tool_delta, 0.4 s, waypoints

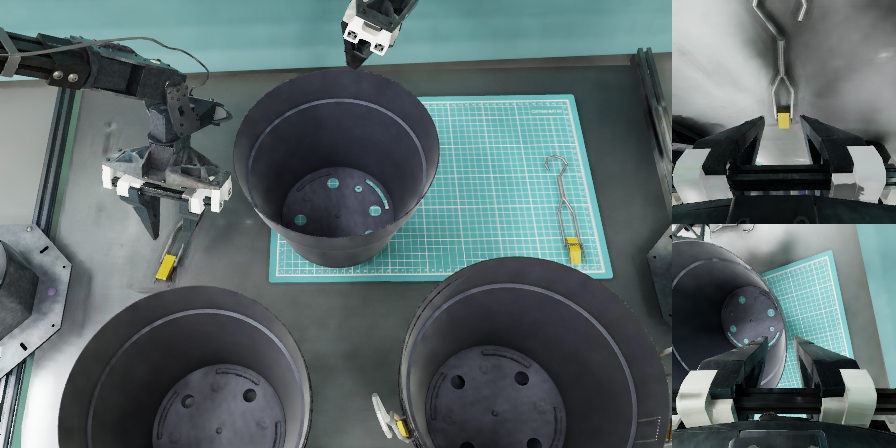R 15 560 512, -37 92 -11, 25 21 94, 27. L -232 727 358, -12 87 -48, 97 1 -24, 38. Camera 767, -2 89 45, 100 2 0

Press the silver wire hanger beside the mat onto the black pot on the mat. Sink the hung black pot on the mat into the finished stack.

R487503525500500500501 L511502519500500500501
